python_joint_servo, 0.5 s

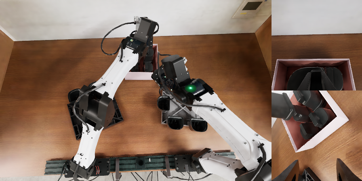R joints 26 83 64 -29 5 70, 367 -86 210, 62 22 -76, -50 -63 -59, 43. L joints -31 136 130 -36 -19 -20, 576 -23 210, 77 -7 -63, -5 -100 4, 11. Camera 66 22 794, 37 -1 -93, -4 -100 -1
right.servo_j([0.458, 1.443, 1.123, -0.514, 0.080, 1.215])
right.gripper.move(0.043)
left.servo_j([-0.537, 2.376, 2.267, -0.628, -0.340, -0.345])
left.gripper.move(0.011)

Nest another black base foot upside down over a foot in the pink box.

right.servo_j([0.460, 1.464, 1.164, -0.527, 0.117, 1.211])
right.gripper.move(0.042)
left.servo_j([-0.534, 2.378, 2.243, -0.625, -0.376, -0.321])
left.gripper.move(0.000)
